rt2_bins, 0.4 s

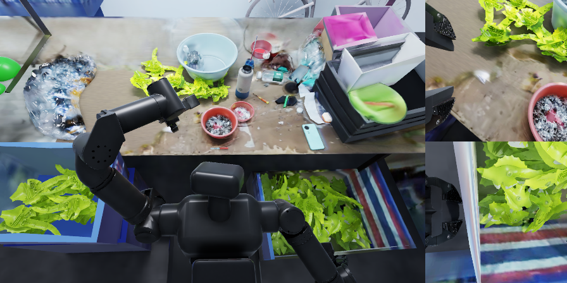R -116 -703 -317, 29 -64 -71, -1 -74 67, 0. L 460 213 217, 45 19 -87, -73 -48 -48, 59. Camera -143 39 1073, 49 -3 -87, -3 -100 2

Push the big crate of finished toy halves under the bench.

0 137 128 130 128 125 132 254 128 128 128 128 128 128 74
